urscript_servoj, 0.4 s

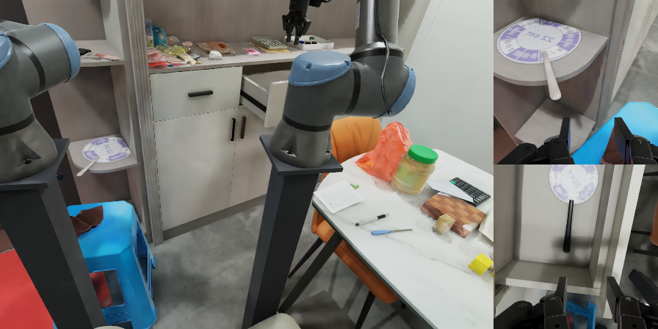R joints -96 -123 -79 -69 90 55, 671 -510 124, -1 0 -100, -88 -47 1, 39. L joints -22 -176 -123 6 39 118, 412 418 -331, 63 -52 -58, -64 -77 0, 42. Camera -565 -3 394, 78 -24 -57, -22 -97 11
servoj([-1.6800, -2.1394, -1.3821, -1.2005, 1.5745, 0.9579]) # right
rq_move(143) # right
servoj([-0.3893, -3.0734, -2.1408, 0.1000, 0.6724, 2.0565]) # left
rq_move(132) # left

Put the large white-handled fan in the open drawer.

servoj([-1.6798, -2.1364, -1.3799, -1.1997, 1.5749, 0.9593]) # right
servoj([-0.6758, -3.3559, -1.8265, 0.8111, 0.6533, 1.1339]) # left
rq_move(133) # left
